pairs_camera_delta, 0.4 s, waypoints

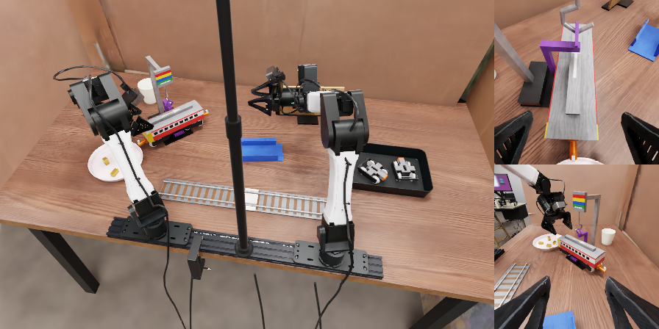R 20 -215 1117, -97 -4 22, 17 -74 65, 54. L -350 -154 1181, 65 6 76, 59 59 -55, 89. Camera 919, 0 -66 -75

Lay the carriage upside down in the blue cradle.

R: position x=+0 y=+0 z=+0 grip=+1 | L: position x=-15 y=-4 z=-14 rotation rx=+2.0 ry=-1.7 rz=+3.0 grip=+1
